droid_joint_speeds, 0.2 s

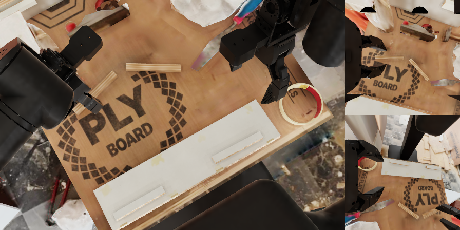R joints -25 -74 31 -139 -10 55 90, 271 -235 113, -28 27 -92, 96 10 -27, 93. L joints -84 31 -88 -99 46 81 -36, 453 78 48, 3 -9 -100, -97 -26 0, 52. Camera 169 19 1006, 15 -9 -99, -51 -86 0

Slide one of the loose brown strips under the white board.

[0.43, -0.37, -0.23, 0.00, -0.73, -0.92, -0.52, 0.21, -0.02, -0.07, -0.34, 0.25, 0.31, -0.35, 0.37, 0.62]
